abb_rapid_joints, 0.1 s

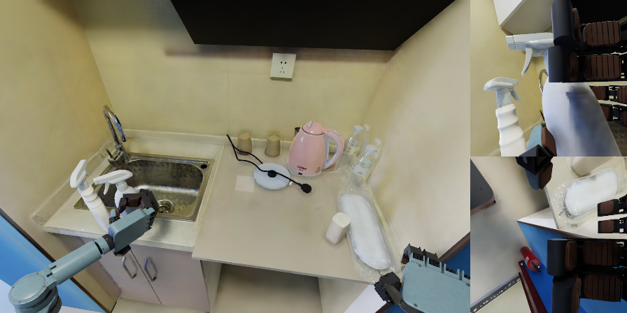R joints 76 -84 -123 -124 -87 69 59, 265 -376 143, 7 -10 -99, -49 86 -12, 85, tips -76 -61 117, -98 -158 118, -74 -171 114, -14 -81 61, 5 -92 52. L joints -77 -89 -110 100 -84 -59 13, 500 331 140, 70 70 16, 68 -71 17, 65, tips -70 70 110, -88 151 115, -61 157 113, -12 82 60, 8 92 53. Torso joints 191. Base. Camera 57 1 686, 78 0 -63, 0 -100 0
T_ROB_R: MoveAbsJ [76.2,-84.3,-122.9,-123.9,-87.1,69.4,59.4], vmax, fine, tool0;
T_ROB_R: g_MoveTo 85.1;
T_ROB_R: Set_thumb [-75.6,-61.0,116.7];
T_ROB_R: Set_index [-97.5,-158.4,117.7];
T_ROB_R: Set_middle [-74.2,-171.4,114.2];
T_ROB_R: Set_ring [-14.0,-81.3,61.3];
T_ROB_R: Set_little [5.5,-91.7,52.3];
T_ROB_L: MoveAbsJ [-77.1,-89.3,-110.3,100.3,-84.2,-59.0,12.6], vmax, fine, tool0;
T_ROB_L: g_MoveTo 65.4;
T_ROB_L: Set_thumb [-70.2,69.6,109.9];
T_ROB_L: Set_index [-87.6,151.1,115.5];
T_ROB_L: Set_middle [-61.4,156.7,113.5];
T_ROB_L: Set_ring [-12.0,82.0,60.2];
T_ROB_L: Set_little [8.4,91.7,53.1];
Set_torso [191.3];
Set_base [0.0,0.0,0.0];

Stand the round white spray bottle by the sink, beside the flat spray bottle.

T_ROB_R: g_MoveTo 86.2;
T_ROB_R: Set_thumb [-75.2,-61.0,116.6];
T_ROB_R: Set_index [-97.2,-157.9,117.8];
T_ROB_R: Set_ring [-14.1,-81.4,61.6];
T_ROB_R: Set_little [5.5,-91.8,52.6];
T_ROB_L: MoveAbsJ [-77.1,-89.3,-110.3,99.9,-84.4,-59.0,13.3], vmax, fine, tool0;
T_ROB_L: g_MoveTo 45.8;
T_ROB_L: Set_thumb [-70.6,69.7,110.0];
T_ROB_L: Set_index [-87.7,151.2,115.5];
T_ROB_L: Set_middle [-61.5,157.1,113.5];
T_ROB_L: Set_ring [-12.1,82.4,61.0];
T_ROB_L: Set_little [8.4,91.6,52.7];
